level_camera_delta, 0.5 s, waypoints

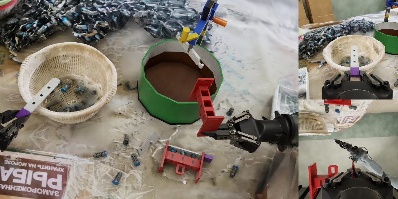R 212 643 370, -99 -3 -11, 11 -2 -99, 5. L -182 708 418, 42 51 75, 88 0 -48, 22. Camera 851, 12 82 56, 99 -14 0

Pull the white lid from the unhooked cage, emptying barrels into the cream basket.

R517506489503498497495 L548501487501512493478
